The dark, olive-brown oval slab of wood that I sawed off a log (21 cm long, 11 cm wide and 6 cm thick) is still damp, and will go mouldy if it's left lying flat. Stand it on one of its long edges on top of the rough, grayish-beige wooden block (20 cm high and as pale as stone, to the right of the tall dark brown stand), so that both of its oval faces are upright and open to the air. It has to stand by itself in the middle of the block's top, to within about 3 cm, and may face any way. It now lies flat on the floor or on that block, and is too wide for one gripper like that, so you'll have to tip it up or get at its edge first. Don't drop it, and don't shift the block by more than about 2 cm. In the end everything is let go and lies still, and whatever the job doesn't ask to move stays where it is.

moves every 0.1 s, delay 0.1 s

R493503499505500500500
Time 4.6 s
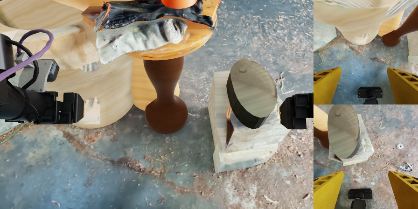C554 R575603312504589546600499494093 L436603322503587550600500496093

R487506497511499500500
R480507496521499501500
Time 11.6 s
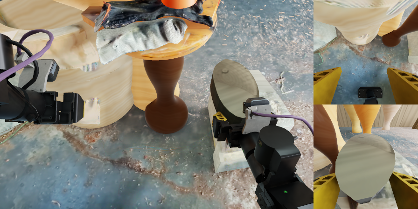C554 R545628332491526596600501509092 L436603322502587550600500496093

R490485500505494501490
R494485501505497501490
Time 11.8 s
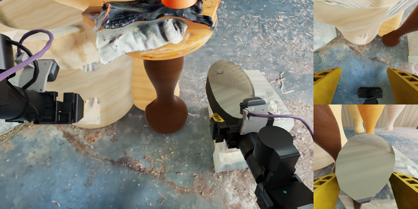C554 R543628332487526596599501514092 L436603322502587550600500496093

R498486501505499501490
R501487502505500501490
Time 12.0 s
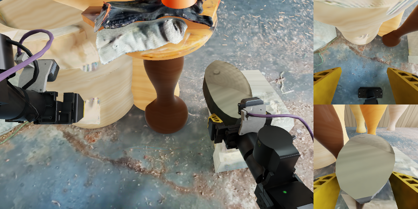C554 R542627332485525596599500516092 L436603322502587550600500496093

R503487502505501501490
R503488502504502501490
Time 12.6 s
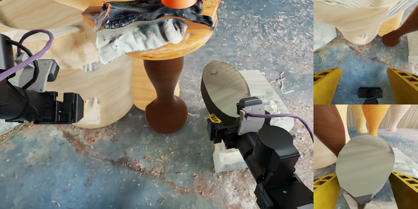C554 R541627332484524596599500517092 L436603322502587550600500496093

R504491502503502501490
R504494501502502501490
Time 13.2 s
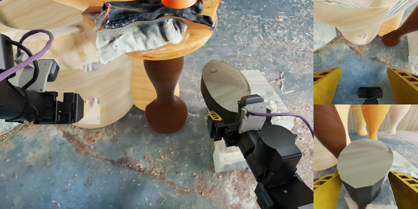C554 R541624332483521596599500517091 L436603322502587550600500496093

R503502499
R503502500
R502503500
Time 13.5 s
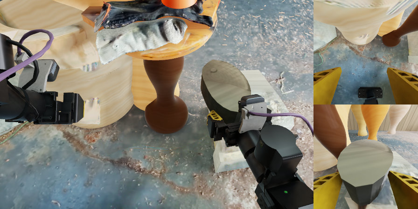C554 R541623332483521596599500517091 L436603322502587550600500496093

R502504500
R502504500
R502504500
R503500500497501507490
R505497500496501515490
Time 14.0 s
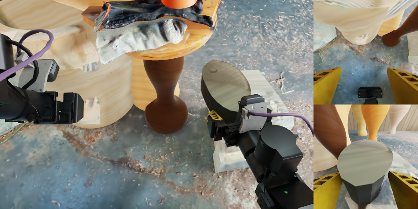C554 R541623332483520596599501517091 L436603322502587550600500496093

R506495501495501521490
R507493501493501524490
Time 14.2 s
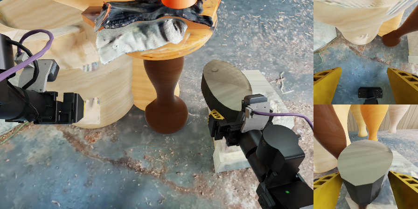C554 R542623332482520596598510517091 L436603322502587550600500496093

R507492501492501525490
R507492501490500526490
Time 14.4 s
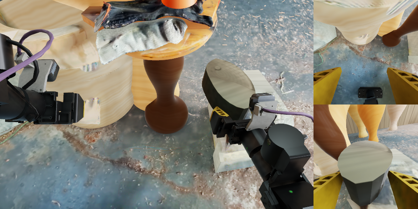C554 R543620333480518596596522516091 L436603322502587550600500496093

R507495500488500526490
R506496499486499526490
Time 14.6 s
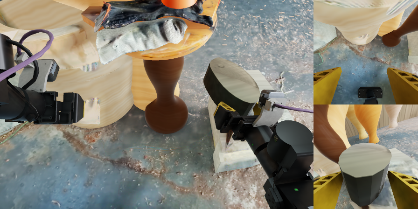C554 R545618333479517596593534514091 L436603322502587550600500496093

R505498499485499526490
R505500498484499526490
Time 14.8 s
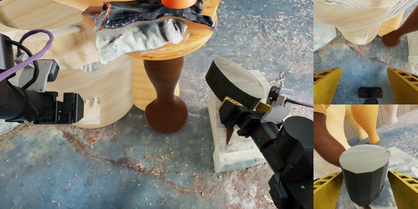C554 R548615334479517596588546511091 L436603322502587550600500496093

R503503497483498526490
R502505497482498526490
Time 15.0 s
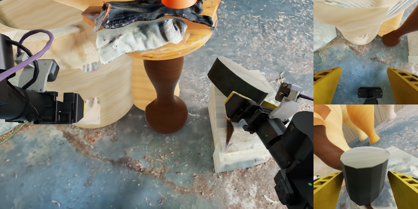C554 R550613334478518596582557508091 L436603322502587550600500496093

R501506497482497527490
R500507498481497527490
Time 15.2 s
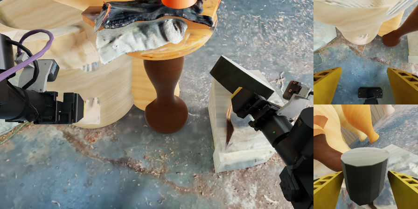C554 R552612334478519596575567504091 L436603322502587550600500496093

R500508498482497527490
R499508499482497527490
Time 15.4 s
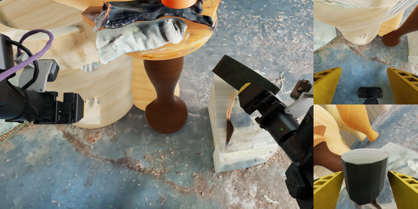C554 R554610334477521595566575499090 L436603322502587550600500496093

R498510500482496528490
R498510500483496528490
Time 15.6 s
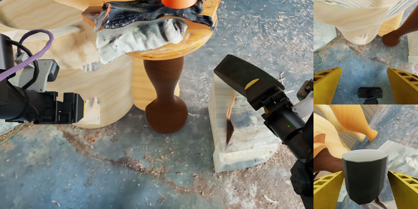C554 R556610334476522595556583495090 L436603322502587550600500496093

R497511500484497529490
R497511500485497529490
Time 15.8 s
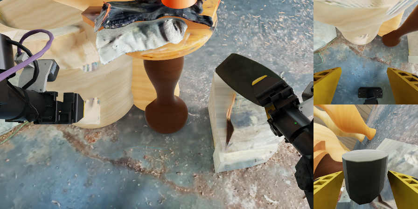C554 R558610334476523594545589490090 L436603322502587550600500496093

R496511500487496528490
R495510500488496526490
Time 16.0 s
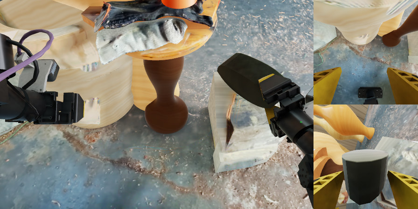C554 R560611334475523594533593485090 L436603322502587550600500496093

R493509500491495522490
R492509500492495522490
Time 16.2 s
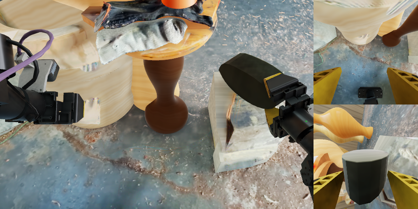C554 R561611334475524594523596482090 L436603322502587550600500496093

R493509501493495522490
R494508501495496520490
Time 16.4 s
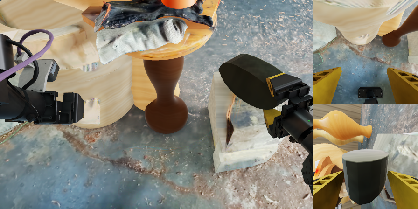C554 R561612334473524593513597479090 L436603322502587550600500496093

R494507501497496514490
R492507500498495509490
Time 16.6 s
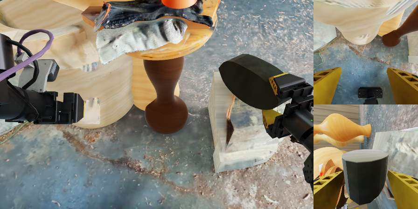C554 R562612335473523593506597477090 L436603322502587550600500496093

R491507500499494506490
R491507500499493504490
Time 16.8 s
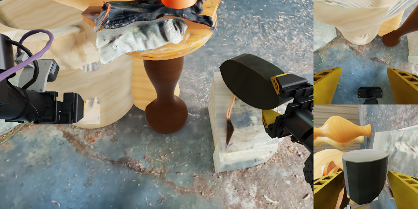C554 R562612335472523593503597477090 L436603322502587550600500496093

R491507500500493503490
R491507500500494503490
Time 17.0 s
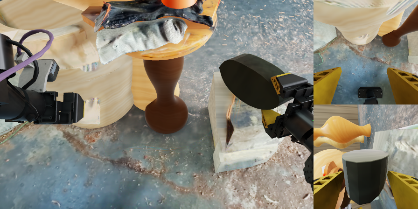C554 R562612335471523593503597477090 L436603322502587550600500496093

R491507500500495502490
R493506500499496501490
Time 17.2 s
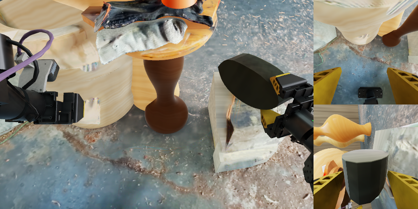C554 R561612335470521593502598478090 L436603322502587550600500496093

R495505500499497501490
R497505500
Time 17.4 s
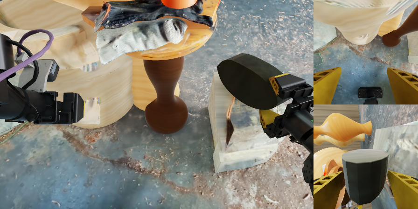C554 R561612335468521592502598479090 L436603322502587550600500496093

R498505499
R499504499
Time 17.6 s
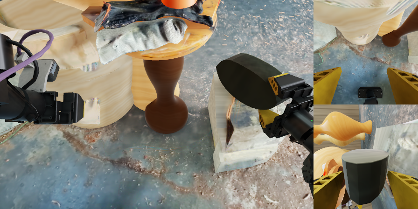C554 R560612335467520592502598479090 L436603322502587550600500496093

R499504499
R500504499
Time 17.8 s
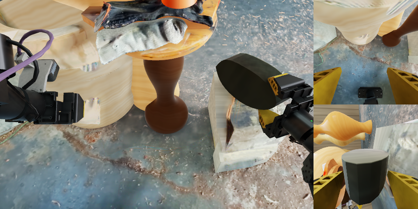C554 R560612335467520592502598479090 L436603322502587550600500496093

R500504499
R500504499
R500504499
R500504499
R500504499
R500504499
R500504499
R502507499501500500490
R504509498504500499490
R505511497506500499490
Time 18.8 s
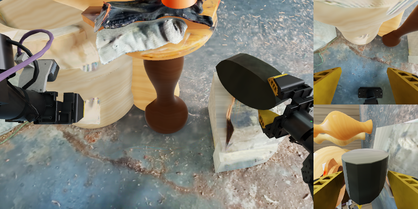C554 R560613335466518592503598482090 L436603322502587550600500496093

R507512497506501499490
R506510498504502499514
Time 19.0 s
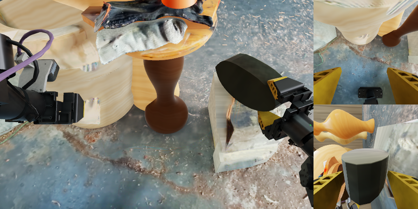C554 R560614334465514593504599486090 L436603322502587550600500496093

R506508500
R506506501499503500500
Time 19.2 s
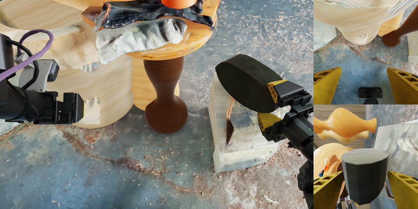C554 R560614334464511593505599490093 L436603322502587550600500496093

R507509501496504500500
R507513501495505501500
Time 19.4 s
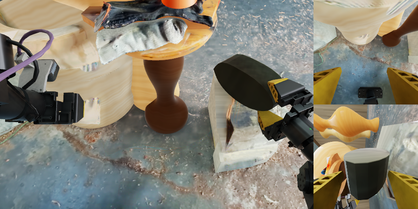C554 R560613334463509593505600492093 L436603322502587550600500496093

R508514501494505501500
R511514496494505501500
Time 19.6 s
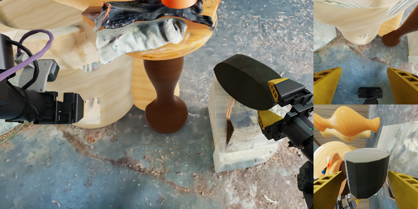C554 R560613334463509593505600493093 L436603322502587550600500496093

R513514491494505501500
R514512486494504501500
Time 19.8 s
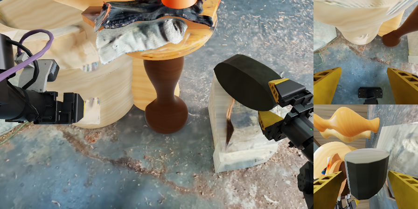C554 R562614333465509593505600492093 L436603322502587550600500496093

R512510483495502501500
R511513477494500501500
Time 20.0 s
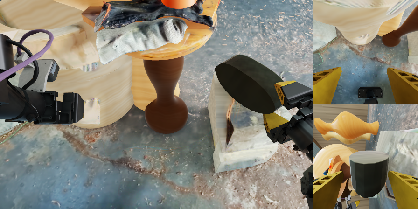C554 R564611331468507595506600494093 L436603322502587550600500496093

R511518472492499502500
R514521464490498502500
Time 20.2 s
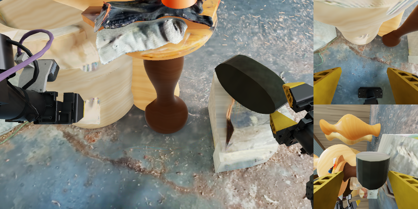C554 R567609327470505595506600497093 L436603322502587550600500496093

R515522459489497503500
R511523463489496504500
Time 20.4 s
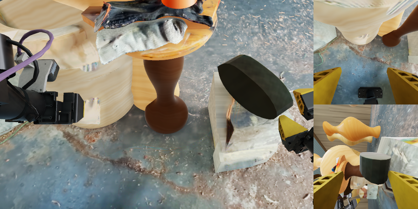C554 R572608321472505596508600498093 L436603322502587550600500496093

R504525469488494505500
R496527481488493507500
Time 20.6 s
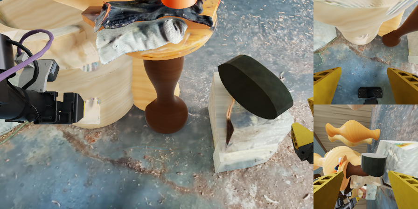C554 R574608315473506596510599497093 L436603322502587550600500496093

R493525489489494507500
R491520494491495507500
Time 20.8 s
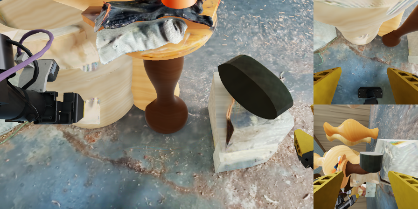C554 R574610314470508595509599495093 L436603322502587550600500496093

R494518496492497506500
R496517497492498506500
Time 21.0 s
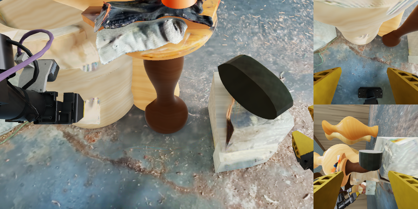C554 R573610313468508595508600495093 L436603322502587550600500496093

R497518497492499506500
R498517498492500505500
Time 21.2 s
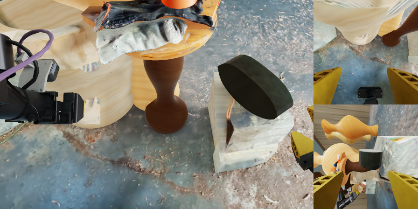C554 R573610313468508594508599494093 L436603322502587550600500496093

R499514498493500505500
R499512499494500504500
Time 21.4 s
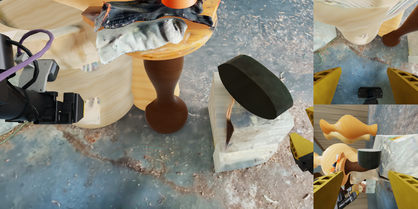C554 R573612313467510594507599492093 L436603322502587550600500496093

R500508499496500504500
R500505500497500502500
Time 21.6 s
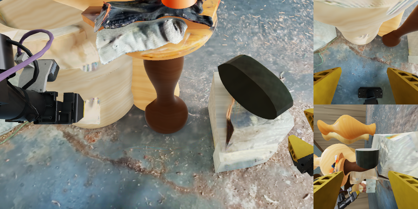C554 R572613313467512594505599489093 L436603322502587550600500496093

R500503500
hold
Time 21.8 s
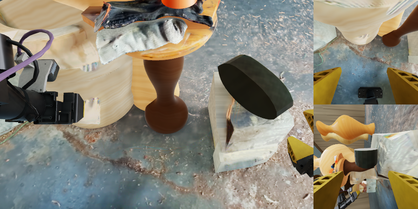C554 R572614312467513594504599488093 L436603322502587550600500496093

hold
R501498501
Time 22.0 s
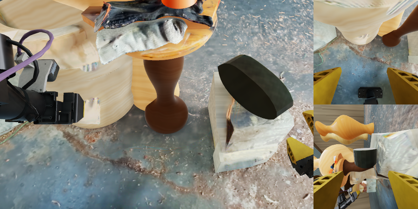C554 R572614312467513593504599487093 L436603322502587550600500496093

R501498501
R500497501
